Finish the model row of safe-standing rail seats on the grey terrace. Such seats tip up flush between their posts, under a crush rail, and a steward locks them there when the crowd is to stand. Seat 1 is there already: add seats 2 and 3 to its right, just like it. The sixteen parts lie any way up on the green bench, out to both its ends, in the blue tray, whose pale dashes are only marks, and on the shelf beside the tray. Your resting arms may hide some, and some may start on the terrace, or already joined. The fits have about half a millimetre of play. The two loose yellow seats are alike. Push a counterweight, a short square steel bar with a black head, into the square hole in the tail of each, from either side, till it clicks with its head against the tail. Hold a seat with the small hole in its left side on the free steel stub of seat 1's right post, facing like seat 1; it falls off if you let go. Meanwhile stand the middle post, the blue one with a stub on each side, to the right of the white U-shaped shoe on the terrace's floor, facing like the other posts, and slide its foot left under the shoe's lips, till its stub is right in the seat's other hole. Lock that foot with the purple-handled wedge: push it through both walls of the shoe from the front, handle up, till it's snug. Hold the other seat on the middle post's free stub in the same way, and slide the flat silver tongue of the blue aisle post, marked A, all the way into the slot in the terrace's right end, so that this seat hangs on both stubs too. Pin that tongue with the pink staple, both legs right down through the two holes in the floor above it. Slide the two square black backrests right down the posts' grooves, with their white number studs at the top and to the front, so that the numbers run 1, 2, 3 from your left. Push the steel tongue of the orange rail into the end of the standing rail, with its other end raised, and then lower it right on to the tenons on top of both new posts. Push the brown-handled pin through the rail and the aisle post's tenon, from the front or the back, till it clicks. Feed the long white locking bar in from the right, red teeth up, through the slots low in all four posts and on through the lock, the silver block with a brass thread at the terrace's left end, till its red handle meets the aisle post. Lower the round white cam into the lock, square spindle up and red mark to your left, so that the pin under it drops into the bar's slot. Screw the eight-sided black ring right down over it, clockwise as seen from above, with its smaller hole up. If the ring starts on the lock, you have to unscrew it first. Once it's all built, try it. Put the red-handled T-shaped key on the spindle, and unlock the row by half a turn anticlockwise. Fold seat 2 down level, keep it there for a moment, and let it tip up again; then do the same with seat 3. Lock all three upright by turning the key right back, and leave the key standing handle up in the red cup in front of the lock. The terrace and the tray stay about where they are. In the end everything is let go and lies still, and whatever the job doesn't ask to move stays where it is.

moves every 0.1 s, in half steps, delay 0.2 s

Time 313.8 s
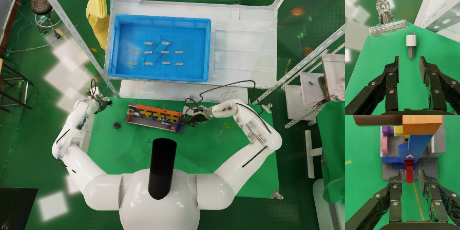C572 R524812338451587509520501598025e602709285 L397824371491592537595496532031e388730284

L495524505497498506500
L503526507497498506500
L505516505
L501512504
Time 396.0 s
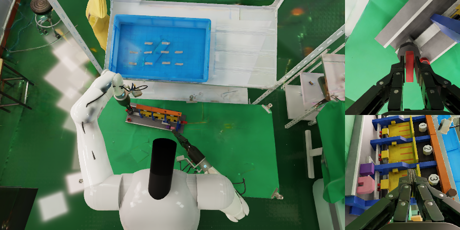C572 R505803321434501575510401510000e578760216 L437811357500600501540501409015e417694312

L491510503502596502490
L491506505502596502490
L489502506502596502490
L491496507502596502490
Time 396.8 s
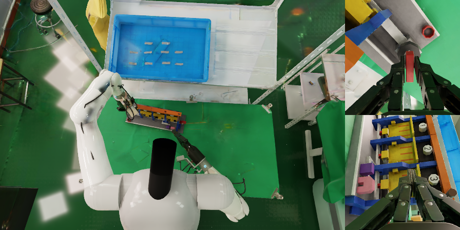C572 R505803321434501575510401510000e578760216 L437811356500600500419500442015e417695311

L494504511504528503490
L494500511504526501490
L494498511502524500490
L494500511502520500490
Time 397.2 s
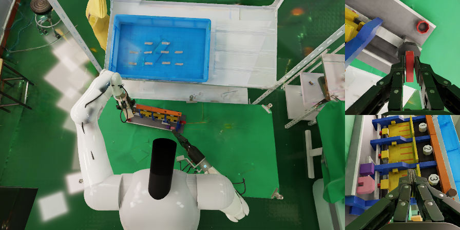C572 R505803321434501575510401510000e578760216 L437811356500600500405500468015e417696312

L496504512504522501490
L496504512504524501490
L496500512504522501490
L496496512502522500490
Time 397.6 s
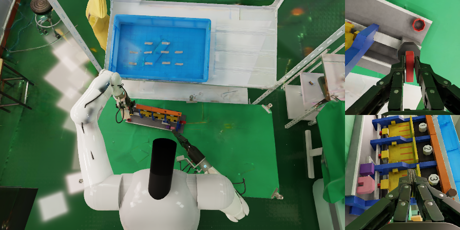C572 R505803321434501575510401510000e578760216 L437811356500600500402500482015e417696311

L496492512502524500490
L496492512504520503490
L499496510504518503490
L500500500500500500490
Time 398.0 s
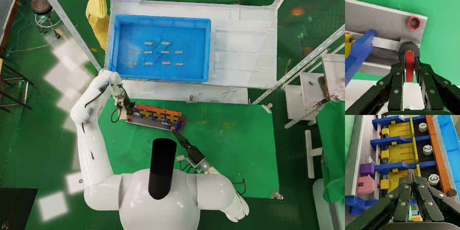C572 R505803321434501575510401510000e578760216 L436811356500600500400500500015e417696312

L500500500500500500490
hold
hold
hold
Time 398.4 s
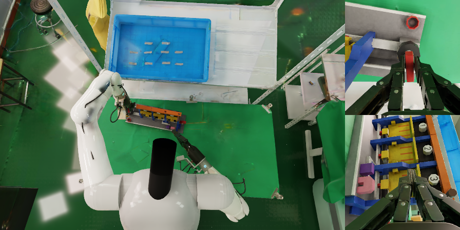C572 R505803321434501575510401510000e578760216 L436811356500600500400500503015e417696312

hold
L500500500500490500490
L500500500500480500490
L500490500500488500490
L500480502
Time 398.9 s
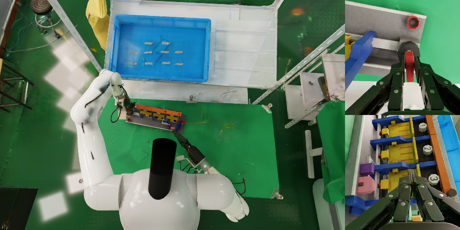C572 R505803321434501575510401510000e578760216 L436811356500600500400500499015e417696312

L500474500
L500474500
L497478481500502500490
L494484461500506498490
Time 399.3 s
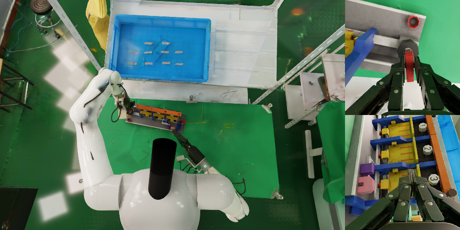C572 R505803321434501575510401510000e578760216 L436808356499600500400499496015e416694311

L486498447498508498490
L482508447498508500490e447478474
L487508468e472480484
L496520487
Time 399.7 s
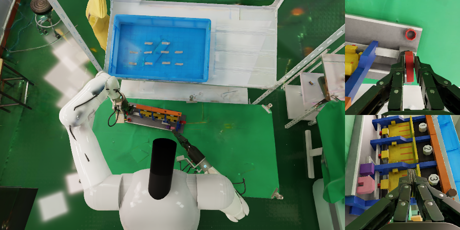C572 R505803321434501575510401510000e578760216 L435806347500600499400500501015e409691308

L499534496502500498490
L496542489
L495524495
L498518498
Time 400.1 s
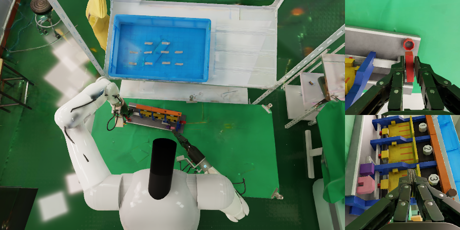C572 R505803321434501575510401510000e578760216 L434811344500600500400500504015e405691306

L498520500
L498522500
L498518500
L498516500
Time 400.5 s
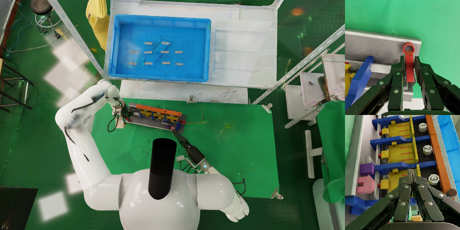C572 R505803321434501575510401510000e578760216 L434815344501600499400501503015e405694306

L498518500
L498518500
L498514500
L500506500
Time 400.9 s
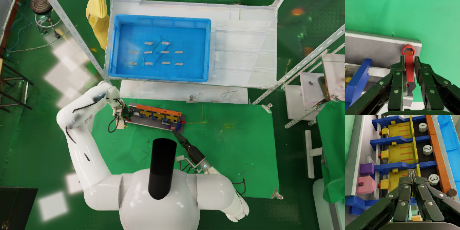C572 R505803321434501575510401510000e578760216 L434818344501600500400501503015e405695306

hold
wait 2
L498504500500502500490
L498506498500504500490
L498506498
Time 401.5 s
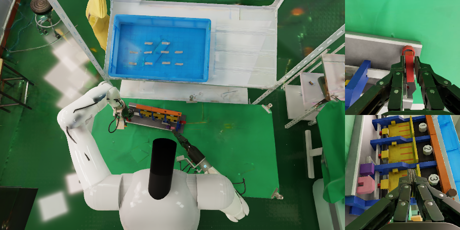C572 R505803321434501575510401510000e578760216 L434819344501600500400501504015e405696306

L498506498
L498508498
L498512498
L500500500
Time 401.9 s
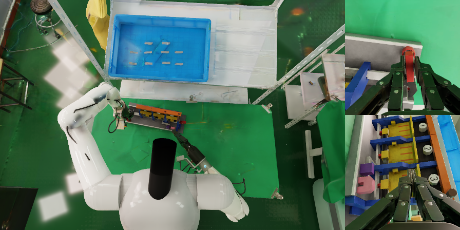C572 R505803321434501575510401510000e578760216 L434820344500600500400500505015e405696306

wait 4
L500500498
L501502496
L501506496
L499504494
L499500494
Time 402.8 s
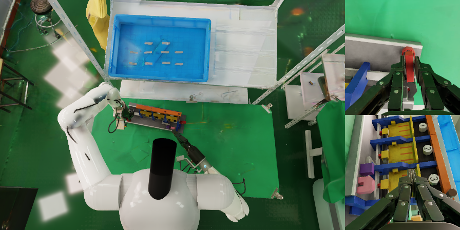C572 R505803321434501575510401510000e578760216 L434820344500600500400500505015e405697306

L499496494
L499494494
L498498498
L498504500
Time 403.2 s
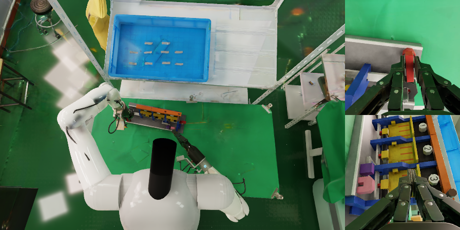C572 R505803321434501575510401510000e578760216 L434820343500600500400500506015e404697306

L498506500
L500508502
L499506504
hold
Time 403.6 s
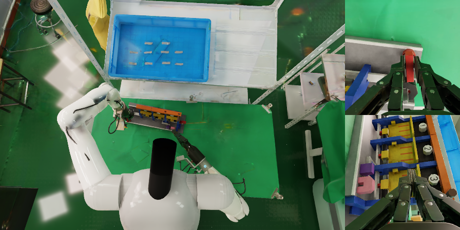C572 R505803321434501575510401510000e578760216 L434820343501600499400501505015e404697306

L500504502
L500506500
L500508500
L500500500
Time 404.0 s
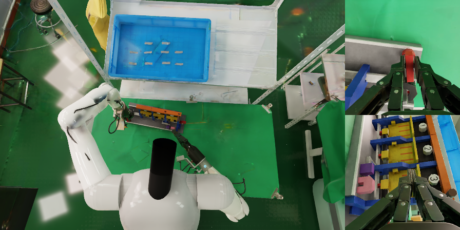C572 R505803321434501575510401510000e578760216 L434821343501600499400501505015e405697306

L500500500
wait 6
L500502502
L497504504
L500508502
L500510502
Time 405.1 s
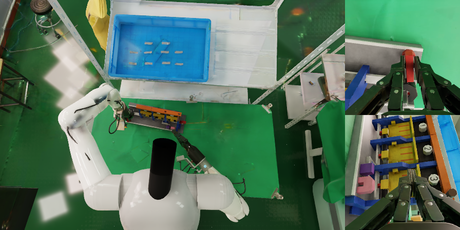C572 R505803321434501575510401510000e578760216 L433822343501600499400501505015e405698306

L500512502
L500512502
L500508502
L500500500
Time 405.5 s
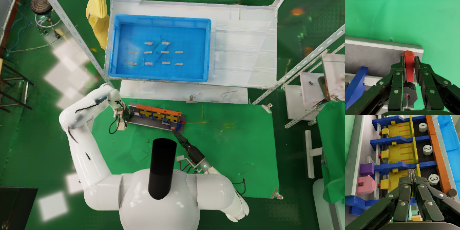C572 R505803321434501575510401510000e578760216 L433824343501600499400501505015e405699306

hold
L500498500
hold
hold
hold
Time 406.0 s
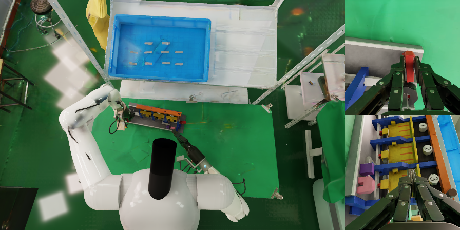C572 R505803321434501575510401510000e578760216 L434824343500600499400500505015e405699307

L500500502500498500514
L500500502500498500512
L500500500500500500510
hold
hold
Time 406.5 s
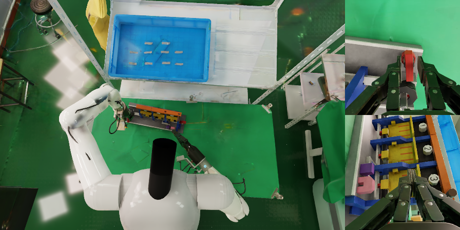C572 R505803321434501575510401510000e578760216 L433824343500600500400500505025e405699307

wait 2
L500494500
L500490500
L500488500
L500488498
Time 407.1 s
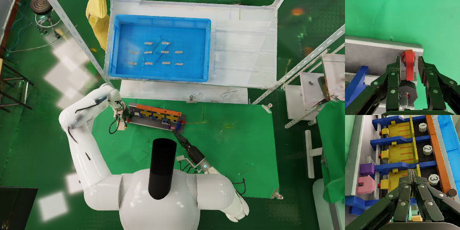C572 R505803321434501575510401510000e578760216 L434823343500600500400500505026e405698306

L500472498
L500456500
L500448502
L500450500
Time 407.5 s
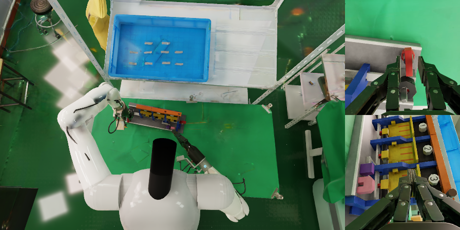C572 R505803321434501575510401510000e578760216 L433817343500600499400500505026e405695306

L500470500
L502490500
hold
hold
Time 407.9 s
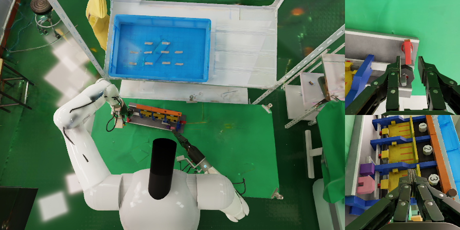C572 R505803321434501575510401510000e578759216 L433811343500600500400500505026e404691306

hold
R516476464500500500540 L485474463494500499540
R529452430500500500540 L470450429488500498540
R537444413500500500540 L460438415486498498540
R537440415500500500540 L462438415486500496537
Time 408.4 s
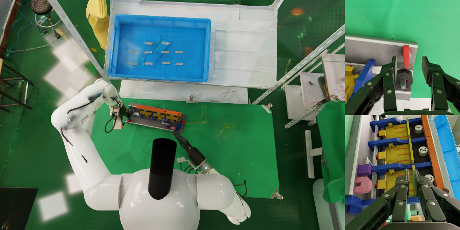C572 R508798313434501575510401510028e581755210 L430806336501600495400501505057e401689303

R524464451498500500540 L477464452492500497526
R508490485498500500540 L494488487498500500513e493484491
R504500503500502500526e493502495 Le502490500
R502502500500500500513
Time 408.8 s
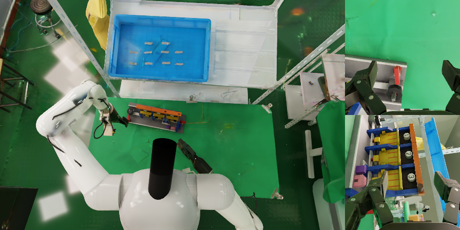C572 R512791303434501575510401510082e586746201 L425798325502599489400503504094e394684298

hold
hold
hold
hold
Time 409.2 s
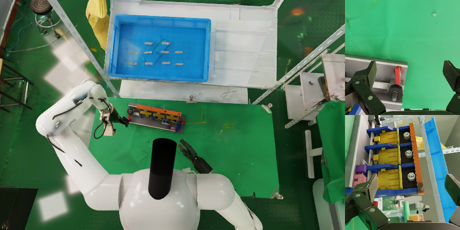C572 R513791303434501575510401510095e586746200 L426798325502599489400503505094e395683298

hold
hold
hold
hold
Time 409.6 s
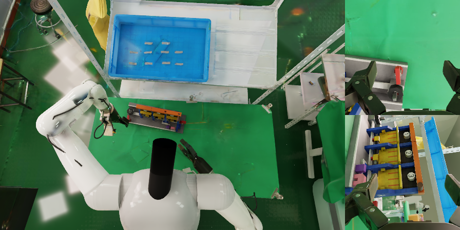C572 R513791303434501575510401510095e586746200 L426798325502599489400503505094e395683298

hold
hold
hold
hold
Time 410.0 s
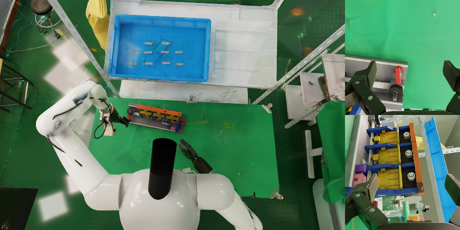C572 R513791303434501575510401510095e586746200 L426798325502599489400503505094e395683298

hold
hold
hold
hold
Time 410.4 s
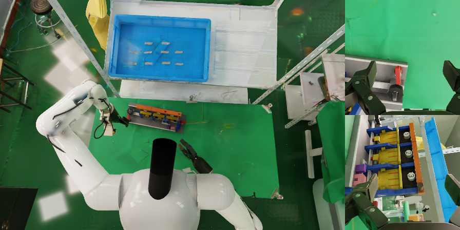C572 R513791303434501575510401510095e586746200 L426798325502599489400503505094e395683298

done
